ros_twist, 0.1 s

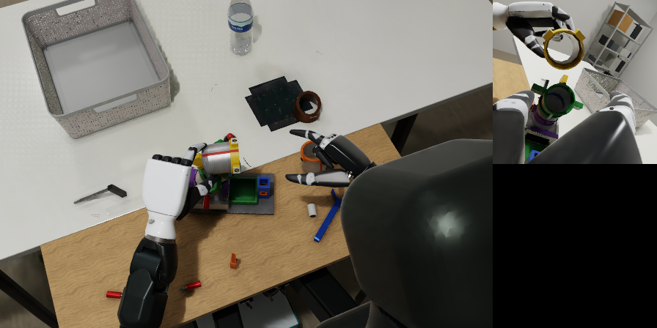R 428 -86 229, 49 87 -3, 78 -42 47, 74, tips -18 24 217, -11 112 212, -21 60 145, -42 70 137, -64 81 133. L 467 68 242, 32 -93 -17, 60 6 80, 57, tips 22 77 187, 16 152 183, 26 99 132, 45 106 120, 66 117 112. Camera -4 184 1107, 44 -18 -88, -38 -93 0

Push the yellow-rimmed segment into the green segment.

right_twist: {linear: {x: 0.012, y: 0.131, z: 0.035}, angular: {x: 0.25, y: -0.03, z: 0.47}}
right_gripper: {position: 0.081}
right_thumb: {thumb_x: 0.000, thumb_y: 0.000, thumb_z: 0.000}
right_index: {index_x: 0.000, index_y: 0.000, index_z: 0.000}
right_middle: {middle_x: 0.000, middle_y: 0.000, middle_z: 0.000}
right_ring: {ring_x: 0.000, ring_y: 0.000, ring_z: 0.000}
right_little: {little_x: 0.000, little_y: 0.000, little_z: 0.000}
left_twist: {linear: {x: 0.000, y: 0.000, z: 0.000}, angular: {x: 0.00, y: 0.00, z: 0.00}}
left_gripper: {position: 0.011}
left_thumb: {thumb_x: 0.000, thumb_y: 0.000, thumb_z: 0.000}
left_index: {index_x: 0.000, index_y: 0.000, index_z: 0.000}
left_middle: {middle_x: 0.000, middle_y: 0.000, middle_z: 0.000}
left_ring: {ring_x: 0.000, ring_y: 0.000, ring_z: 0.000}
left_little: {little_x: 0.000, little_y: 0.000, little_z: 0.000}
